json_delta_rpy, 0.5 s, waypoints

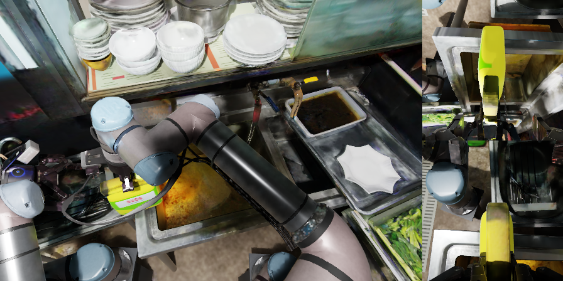R 198 189 412, -4 14 -99, 94 35 1, 30. L 171 290 465, 30 -76 -58, 93 36 0, 87. Camera -88 -48 1087, 55 0 -83, 4 -100 3

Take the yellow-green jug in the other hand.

{"right": {"position": {"x": 0.1, "y": 0.1, "z": 0.1}, "grip": 0.00}, "left": {"position": {"x": 26.2, "y": -44.3, "z": -34.7}, "rotation": {"roll": -5.6, "pitch": -3.0, "yaw": 1.6}}}
